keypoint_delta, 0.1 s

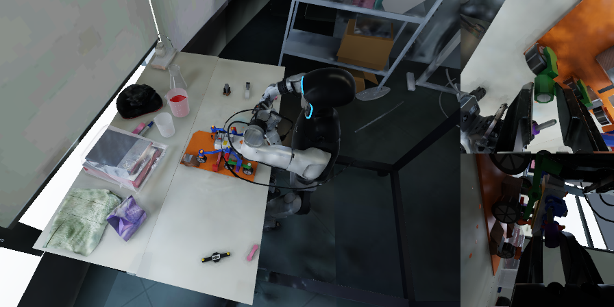R 97 818 678, -46 -7 -88, 27 -96 -6, 14. L 126 823 597, -12 97 19, -86 -1 -51, 18. Camera 902, 0 85 53, 100 0 0

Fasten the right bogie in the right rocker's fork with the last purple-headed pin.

R498497498503485500496511502 L495497502514499511483499492
